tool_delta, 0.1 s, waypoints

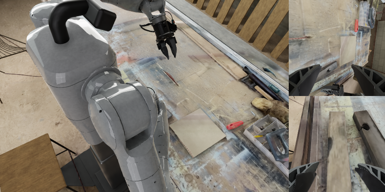R -37 805 548, -27 77 58, 91 0 42, 69. L 132 642 732, 37 71 -60, 37 -71 -60, 55. Camera 840, 1 79 61, 100 -1 0

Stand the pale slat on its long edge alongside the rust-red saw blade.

R501501507500500500501 L500501500500500500501
